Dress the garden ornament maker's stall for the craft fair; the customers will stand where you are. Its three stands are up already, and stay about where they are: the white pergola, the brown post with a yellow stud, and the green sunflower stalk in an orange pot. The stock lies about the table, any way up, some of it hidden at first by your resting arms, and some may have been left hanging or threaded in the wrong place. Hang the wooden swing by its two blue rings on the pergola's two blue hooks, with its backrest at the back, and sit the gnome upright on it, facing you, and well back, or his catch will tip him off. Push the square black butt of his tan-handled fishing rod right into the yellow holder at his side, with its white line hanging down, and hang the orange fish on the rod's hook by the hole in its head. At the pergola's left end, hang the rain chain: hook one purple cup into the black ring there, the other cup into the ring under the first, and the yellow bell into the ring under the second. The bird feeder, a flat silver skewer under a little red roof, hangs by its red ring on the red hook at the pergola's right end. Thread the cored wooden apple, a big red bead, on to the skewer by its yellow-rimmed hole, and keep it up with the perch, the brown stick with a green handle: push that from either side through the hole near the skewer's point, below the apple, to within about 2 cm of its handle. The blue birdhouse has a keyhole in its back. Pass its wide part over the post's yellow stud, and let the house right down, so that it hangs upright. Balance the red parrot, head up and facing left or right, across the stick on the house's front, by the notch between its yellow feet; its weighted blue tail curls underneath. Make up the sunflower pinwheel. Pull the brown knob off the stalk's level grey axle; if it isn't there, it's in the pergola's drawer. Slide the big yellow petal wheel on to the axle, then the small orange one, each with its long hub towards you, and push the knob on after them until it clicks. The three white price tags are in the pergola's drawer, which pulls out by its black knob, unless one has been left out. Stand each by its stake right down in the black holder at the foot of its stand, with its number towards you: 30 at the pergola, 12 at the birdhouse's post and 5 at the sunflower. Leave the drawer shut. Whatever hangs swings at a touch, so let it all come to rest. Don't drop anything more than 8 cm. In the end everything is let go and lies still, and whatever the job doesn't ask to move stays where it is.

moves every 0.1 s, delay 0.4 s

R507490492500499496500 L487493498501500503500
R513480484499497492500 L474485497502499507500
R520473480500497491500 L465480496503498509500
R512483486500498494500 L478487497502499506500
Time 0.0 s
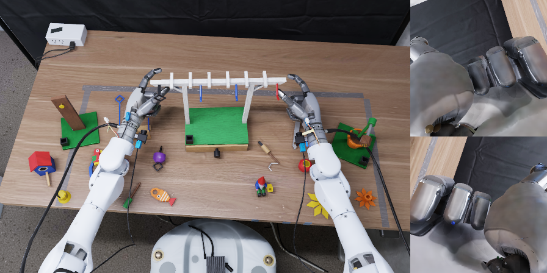C564 R563742407416490553456456422094e597721261 L472736406590476537475540588096e421720268

R514481482499497492500 L475484492502500509500
R519472474499496489500 L465477487503501514500
R524464473500496488500 L461472485504501516500
R520470476500496489500 L471478484503502514500
R517477478499496490500 L480484483502502513500
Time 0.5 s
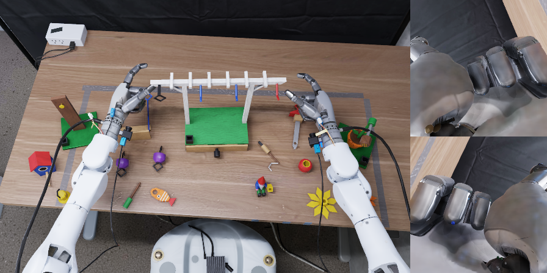C564 R568733399413502549454460421094e610713252 L461729405592485537470534589096e412715264

R518478477499496489500 L482487483502502513500
R519479475499496489500 L483487482502503513500
R519481476499496489500 L485489482502503513500
R521485474499496488500 L486491480501503513500
R523487473499496487500 L488494479501504513500
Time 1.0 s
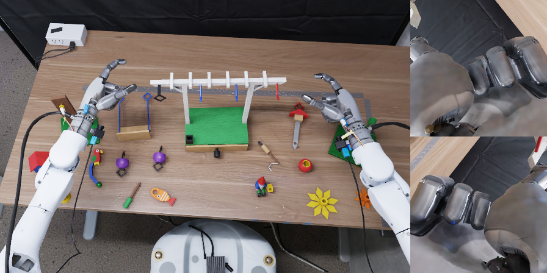C564 R579718388412519543453468418094e624698242 L446718398594505535465520592096e398705258

R522490474498496488500 L489496480500504513500
R522491474498496488500e502491474 L489498479500504513500
R524490473499496488500e500496473 L489499477499504514500
R523489476500497490500 L490501478499503513500
R524492475499497489500 L490504477498504513500e494484481
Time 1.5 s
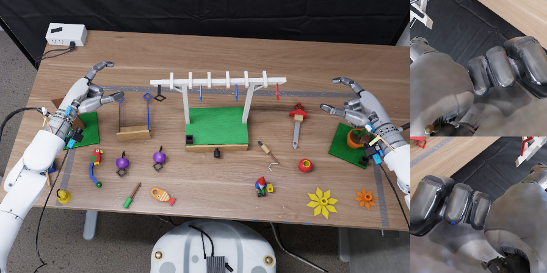C564 R588710375415538536454476415094e631684232 L439713390592524530467510594096e389693251

R524496472499496487500 L489506474497504513500e497490479
R523496476500497489500 L487504478498502511500
R522500476499497490500 L486504477498502511500
R523505474499496488500 L484508473496503512500
R522506476499497489500 L484507475497502511500
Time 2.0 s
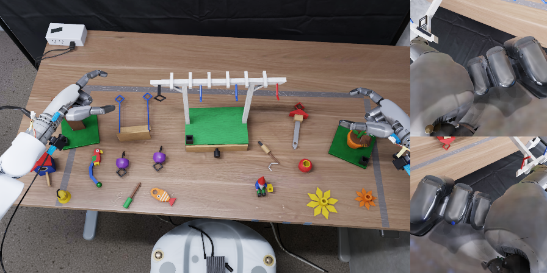C564 R598707362422557528456483412094e631681221 L433714379586545523473503596096e384682244

R523509476499497489500 L482507475497502511500e502501478
R523512475499497488500 L480509472495502512500e503501477
R523512476499497489500 L478506473496501511500
R522511476499497490500 L477503474496500510500
R523511475499497489500 L476505472496499509500
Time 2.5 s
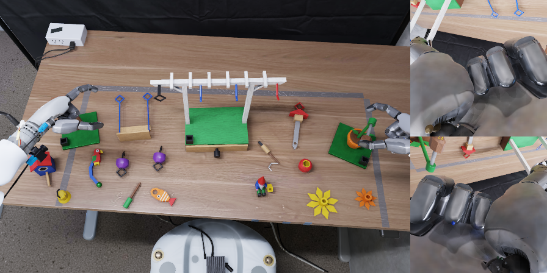C564 R608709349433571521460490409094e629679212 L426717368576563517477502597096e384678234

R523512474499497489500 L474504471496499509500
R515507484499498494500 L473502471496499508500
R507503495 L472498473497498507500
L474497476497497507500
L483498484498498504500
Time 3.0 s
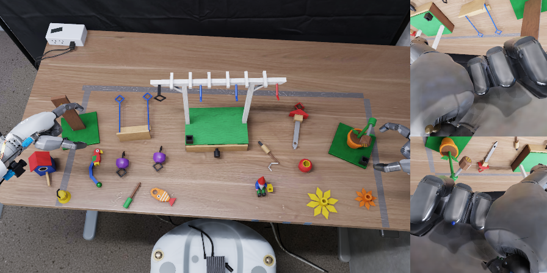C564 R617715337448584516465496407094e627678206 L414720355563577511477504597096e385678224

L486495488500498502500
L486494489500498502500
L486493490500497502500
L490494492
L491496493500498501500
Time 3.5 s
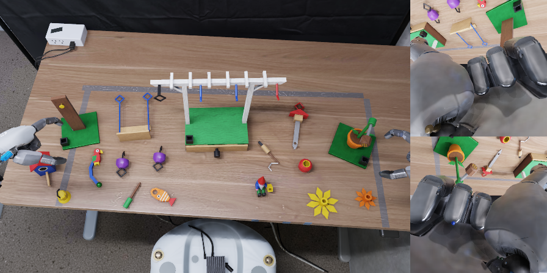C564 R619715335449585515465496407094e627678205 L403719345555583510474505596096e387676216

L492497494
L493497494
L494498495500499501500
L493498495
L494498495499498501500
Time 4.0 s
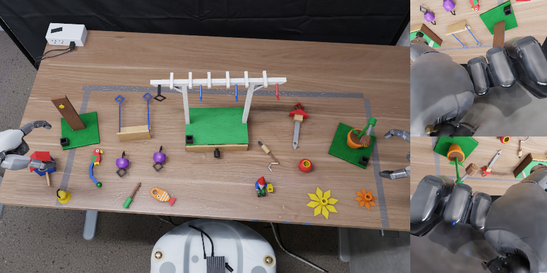C564 R619715335449585515465496407094e627678205 L398717342553584512471505596096e388676213

L497498496
L499499498
hold
hold
hold
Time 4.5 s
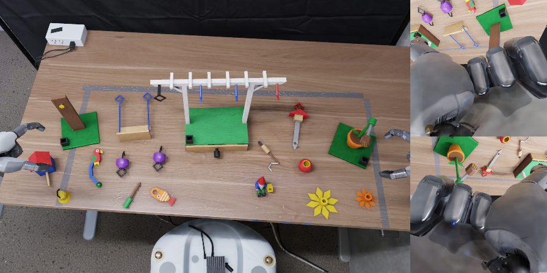C564 R619715335449585515465496407094e627678205 L395715340551585513469505595096e388676211

R499498506505498494460
R498496513509495487460
R496493517511494485470
R496492518512494485489
R496493517512494485495
R496494516512494485500
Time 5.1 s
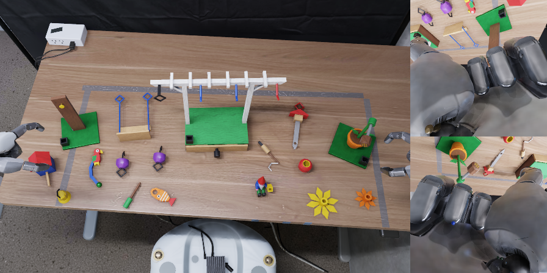C564 R620715337454587517466501406060e627678205 L395715340551585513468505595096e388676210

R496495515512494485500
R496496514512494486500
R495498512512494486500
R496499511511494485500
R496501509511494485500
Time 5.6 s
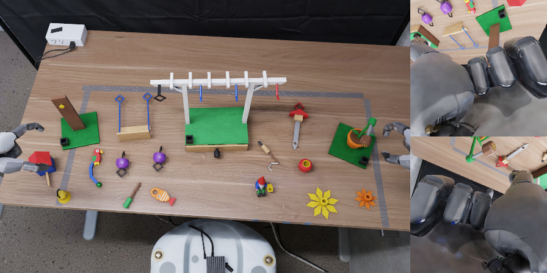C564 R619713346480592533482529406039e627679207 L395715340551585513468505595096e388676210

R496502508512494486500
R496505505512494486500
R497507503511495486500
R496508502511495486500
R496509501511494486500e491515494
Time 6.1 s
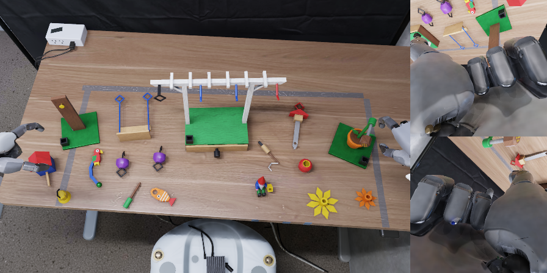C564 R618713351499588547501547412039e627681208 L395715340551585513468505595096e388676210

R496511499511494486500e490516493
R497512498512494486500
R496514497512494486500
R496517495511495486500
R497520492511495486500
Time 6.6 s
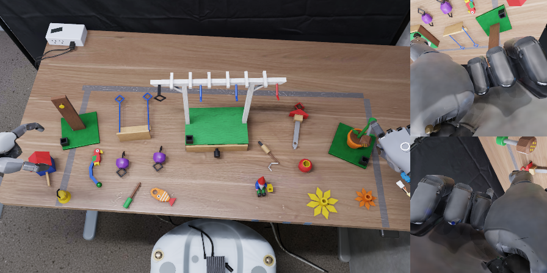C564 R618719352518574565527560425039e623687205 L395715340551585513468505595096e388676210

R497522490511494486500
R498524489510494487500
R498524489510495487500
R499522491511495486500
R498519493511495487500
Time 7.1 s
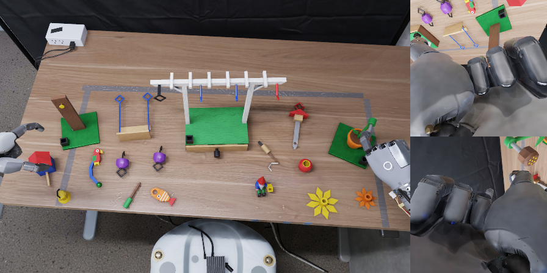C564 R617726349529551581552562442039e619692202 L395715340551585513468505595096e388676210

R499511497506497492500
R501508502503499497500
R502505506503499497500
R501507506502499498500
R501506505502499498500
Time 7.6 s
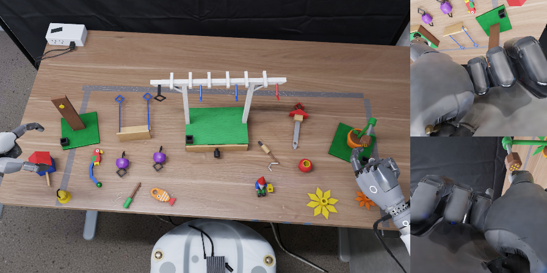C564 R616735345531532589570556456039e615697201 L395715340551585513468505595096e388676210

R501505505502499498500
R501505505502499498500
R500504505502499498500e504500508
R500502504e505498506
R500501502
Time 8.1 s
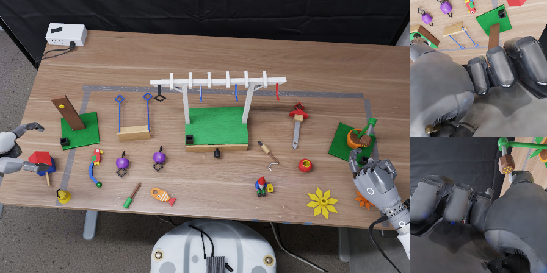C564 R617740347531528591573554459039e614700204 L395715340551585513468505595096e388676210

hold
R500498501
R499498501
R499498501
hold
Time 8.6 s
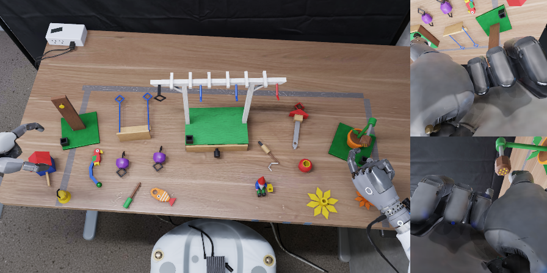C564 R617741348531526591574554460039e616700206 L395715340551585513468505595096e388676210

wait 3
R500500502497500495500
R501500504495499490500
R501499504494499488500
R502500503493499487500
R500500503493499487500
R501499503493499488500
R500500503493499488500
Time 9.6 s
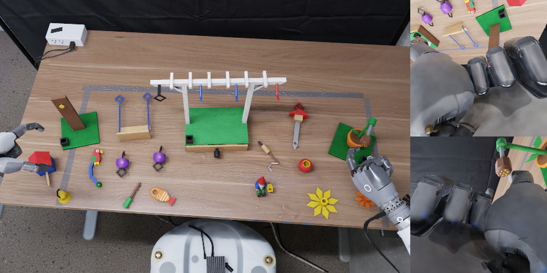C564 R617741350533527590578545458039e618697206 L395715340551585513468505595096e388676210

R501500503493499487500
R500499504493498487500
R501499504493498488500
R502500509496499492500
R503502511499500497500
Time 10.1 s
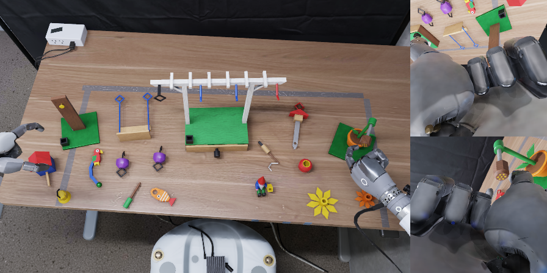C564 R618741352539532586587520454039e624688209 L395715340551585513468505595096e388676210

R504504511
R504504509
R503502509
R502501505
R502501504
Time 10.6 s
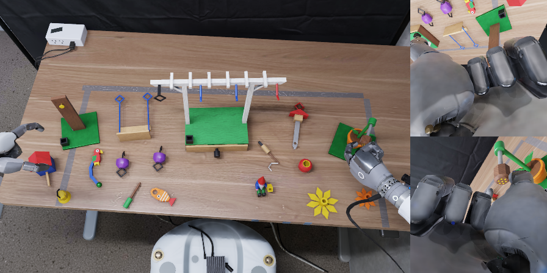C564 R619742355541533585589507454039e628683213 L395715340551585513468505595096e388676210

R503502505
R503502506
R503501506
R501501504
hold
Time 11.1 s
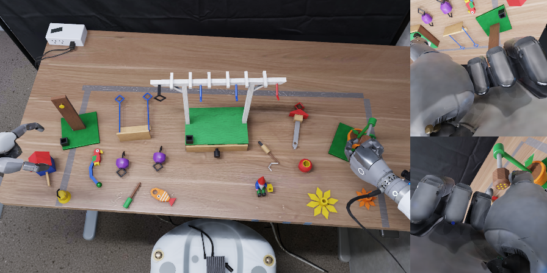C564 R620743358541533585589507454039e628684216 L395715340551585513468505595096e388676210

hold
hold
hold
hold
hold
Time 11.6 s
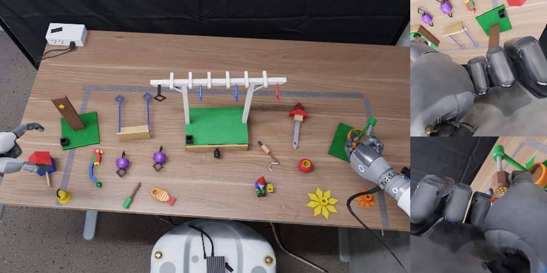C564 R621743360541533585589507454039e629684218 L395715340551585513468505595096e388676210

R500500500500500499462
R500500500500500499462
R500500500500500500478
R500500500500500500478
R500500499500500500478
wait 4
R499500499
R499500497
R499500496
R498500496
R497500496
R498500496
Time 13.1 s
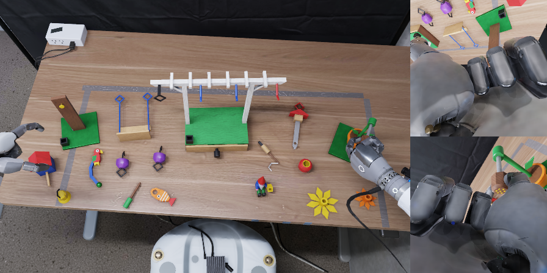C564 R621743360542533585589507454025e629684218 L395715340551585513468505595096e388676210

R498500496
R498500496
R498500498
hold
hold
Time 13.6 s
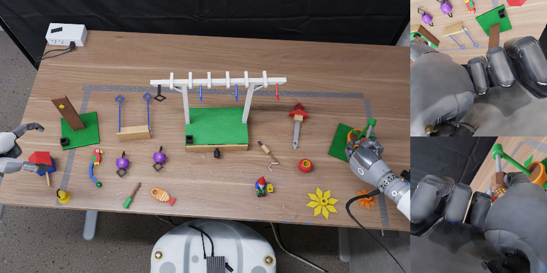C564 R620743358541533585589507454025e628684216 L395715340551585513468505595096e388676210

hold
R494502486499501501490
R488505473498502503490
R490506476498502503490
R496506488496505507490
R498505497494509512490
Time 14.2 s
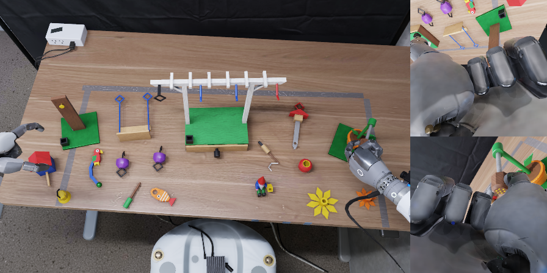C564 R619743356542533585588507454025e628684214 L395715340551585513468505595096e388676210

R498506500494511514490
R497506502494510515490
R496508502494510515490
R498508503494511514490
R498509502493511514490
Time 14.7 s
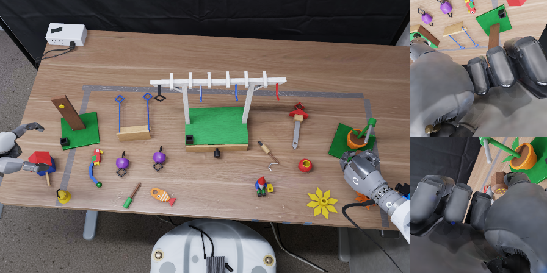C564 R615746349544545578582515445025e626685208 L395715340551585513468505595096e388676210

R498509502493510515490
R499509503494511515490
R499510503494511514490
R497510503493510515490
R498509503493510515490
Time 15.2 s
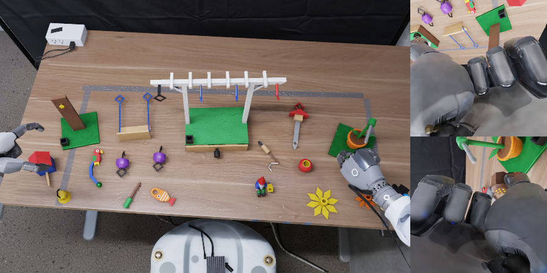C564 R613751349542565563564528428025e624690210 L395715340551585513468505595096e388676210

R499509503494511514490
R498510503494511514490
R498510502493511515490
R498510503493511515490
R498510503493511515490
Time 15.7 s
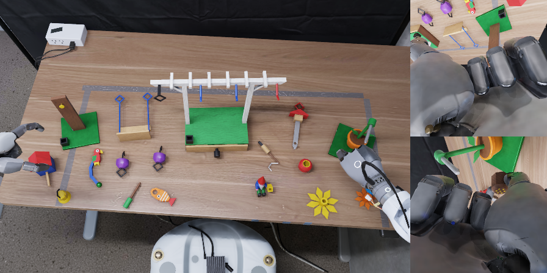C564 R612756350532583546538534414025e622696213 L395715340551585513468505595096e388676210

R498510503494511515490
R499509503494511514490
R498510502493510515490
R497510503493510515490
R499510503493511514490
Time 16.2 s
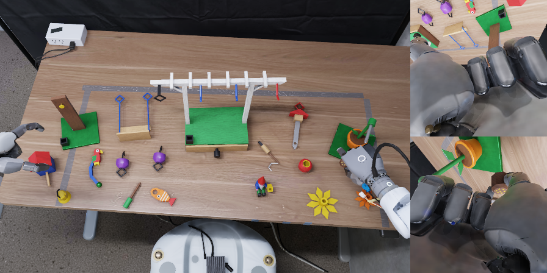C564 R611762351515594532511530405025e619701216 L395715340551585513468505595096e388676210

R498510503494511515490
R497510503494511515490
R499507502496507509490
R498505502496505508490
R498506502496507509490
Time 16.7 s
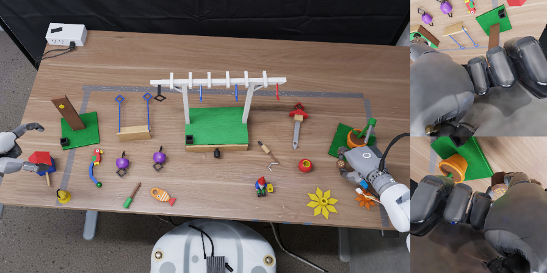C564 R609766351497598520489520403025e616706219 L395715340551585513468505595096e388676210

R499507502496507509490
R498507501496507510490
R499506502495507510490
R499507502495507510490
R499503502498504506490
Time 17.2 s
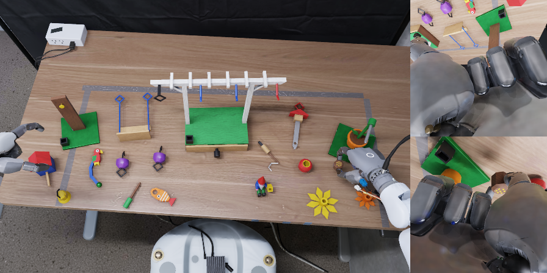C564 R608770352480597514473508404025e613710221 L395715340551585513468505595096e388676210

hold
hold
hold
R500503501500501500490
R500506501500502500490
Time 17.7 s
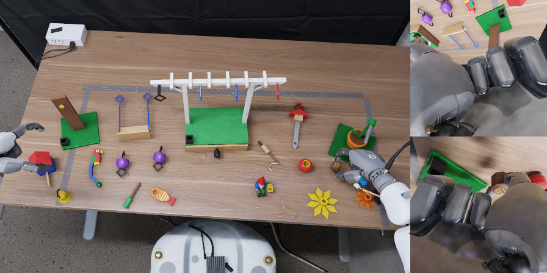C564 R608773352469594512464500407025e611713222 L395715340551585513468505595096e388676210

R499508500500503500490
R499506500
R498506500
R500507500500502500490
R500509500
R499506499500502500490
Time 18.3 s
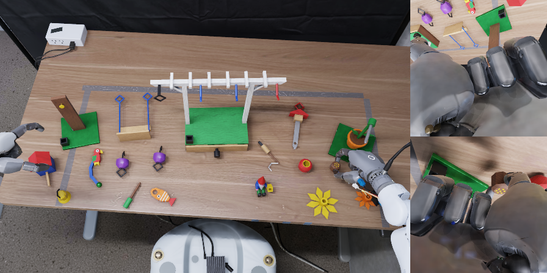C564 R608774352469594513461500408025e609714222 L395715340551585513468505595096e388676210

R499506500500502499490
R499507500501502500490
R498508499500502500490
R499507498
R499505499
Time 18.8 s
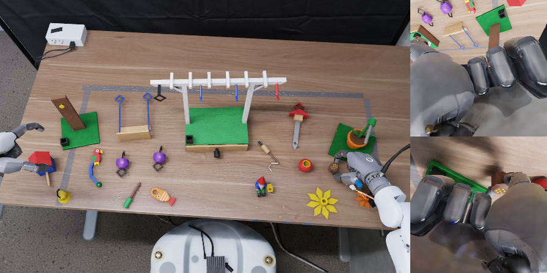C564 R608777352470594514458500409025e608715222 L395715340551585513468505595096e388676210

R499504500
R500503500
R500503500
R500503500
R500503500
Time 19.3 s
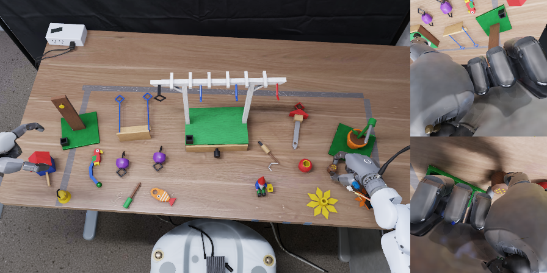C564 R608780352470594515456500410025e606716221 L395715340551585513468505595096e388676210

R500503500
R500503500
R500503500
R500503499
R500500500
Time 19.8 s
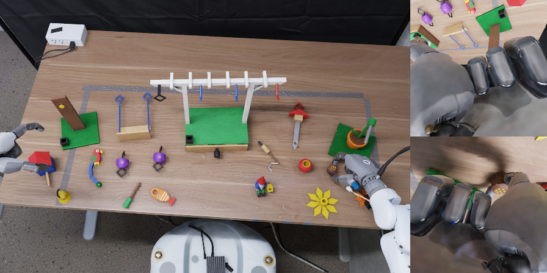C564 R608781352470594515456500410025e606716222 L395715340551585513468505595096e388676210

hold
hold
hold
hold
R500500500500500500522
R500500500500500500522
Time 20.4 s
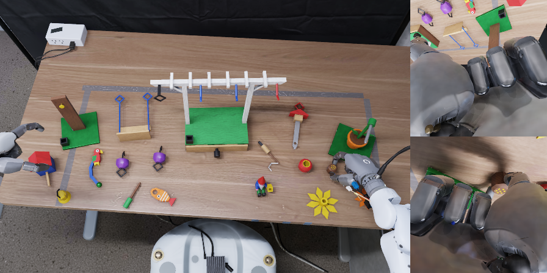C564 R608781353470594515456500410025e606716222 L395715340551585513468505595096e388676210

R500500500500500500518
hold
hold
hold
hold
hold
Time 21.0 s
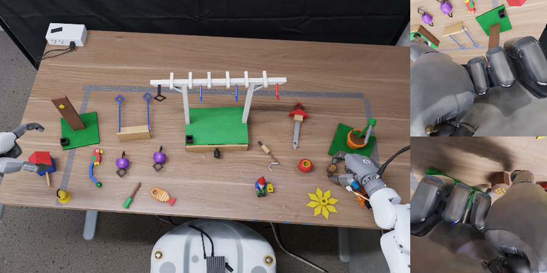C564 R608781353470594515456500410042e607716222 L395715340551585513468505595096e388676210

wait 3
R507479497
R514457493
R510459483500497497500
R499476472499494495500
R490489465498493495500
R488492465497493495500
R488494466497493494500
R489495469498493495500
